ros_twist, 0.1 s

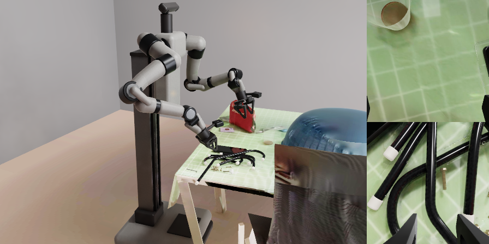R 329 -141 83, 40 41 -82, 73 -68 1, 30. L 434 179 168, 40 -10 -91, -24 -97 0, 89. Base. Camera 743 -1721 813, -32 88 -34, 94 34 0

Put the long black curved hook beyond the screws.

right_twist: {linear: {x: 0.041, y: 0.075, z: -0.113}, angular: {x: 0.07, y: 0.01, z: 0.01}}
right_gripper: {position: 0.031}
left_twist: {linear: {x: 0.000, y: 0.000, z: 0.000}, angular: {x: 0.00, y: 0.00, z: 0.00}}
left_gripper: {position: 0.089}
cmd_vel: {linear: {x: 0.000, y: 0.000}, angular: {z: 0.00}}
